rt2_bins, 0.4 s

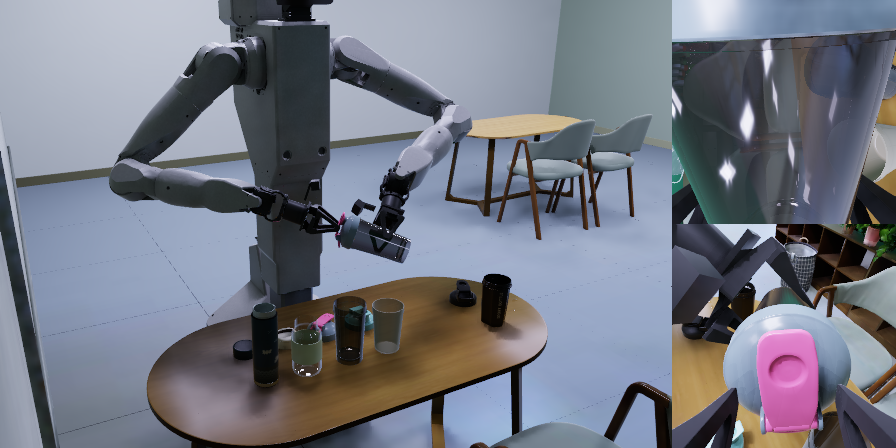R 452 -59 347, 50 81 -31, 86 -48 15, 60. L 517 51 301, 60 -58 -55, -63 9 -77, 78. Base. Head 0 64. Camera 1853 -802 932, -83 44 -34, 47 88 0

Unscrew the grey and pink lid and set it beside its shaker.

0 130 130 128 128 128 128 197 128 128 128 128 128 128 148 128 128 128 128 128
